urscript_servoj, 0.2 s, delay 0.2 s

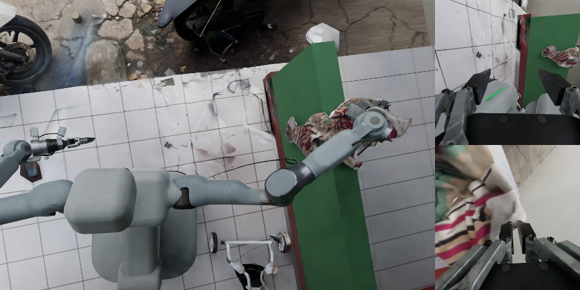R joints -69 -28 11 36 12 17 -44, 338 -1014 776, 37 -72 -59, 74 -16 65, 9. L joints -2 13 83 -110 -106 38 46, 222 235 380, 19 -89 -41, 8 -40 91, 71. Camera 145 -197 1683, 4 -14 -99, -1 -99 14
servoj([-1.2070, -0.4945, 0.1851, 0.6235, 0.2070, 0.3008, -0.7646]) # right
rq_move(232) # right
servoj([-0.0387, 0.2317, 1.4517, -1.9220, -1.8552, 0.6644, 0.8055]) # left
rq_move(77) # left

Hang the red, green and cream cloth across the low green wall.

servoj([-1.3213, -0.4975, 0.2780, 0.4975, 0.2952, 0.3895, -0.8733]) # right
rq_move(255) # right
rq_move(75) # left
